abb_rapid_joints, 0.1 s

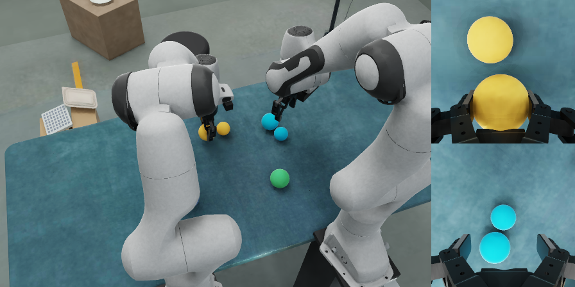R joints -1 -3 2 -148 0 145 107, 442 -236 144, 0 0 -100, -49 87 0, 76. L joints -6 29 -17 -120 15 147 12, 527 16 46, -1 0 -100, -100 1 1, 52. Camera -383 308 1180, 59 -21 -78, -34 -94 0
T_ROB_R: MoveAbsJ [-0.8,-2.9,2.5,-147.7,0.3,144.7,107.2], vmax, fine, tool0;
T_ROB_R: g_MoveTo 75.6;
T_ROB_L: MoveAbsJ [-5.9,29.5,-17.3,-120.1,15.1,146.7,11.6], vmax, fine, tool0;
T_ROB_L: g_MoveTo 51.9;

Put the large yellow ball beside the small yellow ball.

T_ROB_L: MoveAbsJ [-6.9,31.1,-16.2,-119.7,16.2,148.5,10.7], vmax, fine, tool0;
T_ROB_L: g_MoveTo 19.0;
